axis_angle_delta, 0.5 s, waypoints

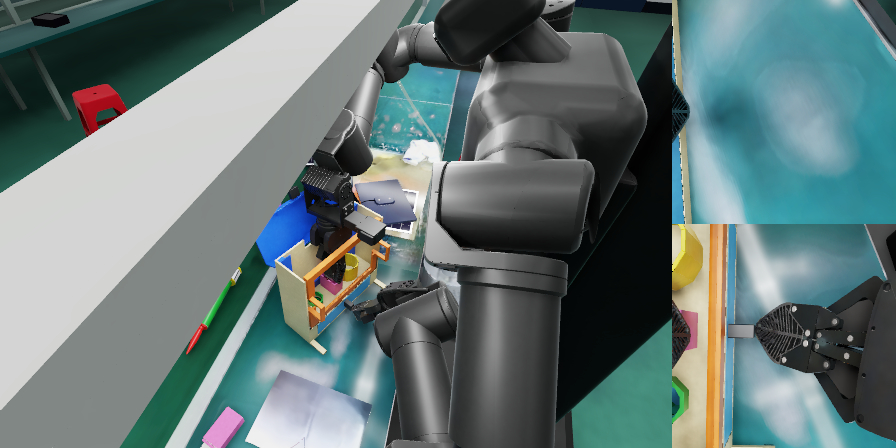R 267 52 104, -12 7 -99, 29 96 4, 0. L 200 65 32, 55 -29 -78, 47 88 0, 0. Camera 47 545 788, 29 -67 -69, -92 -40 0

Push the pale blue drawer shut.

right position: 0.0 -0.1 0.9; rotation: -0.56 0.35 -0.75 0.3
left position: -2.1 2.2 1.6; rotation: -0.83 0.00 0.55 3.9; gripper: 4.0
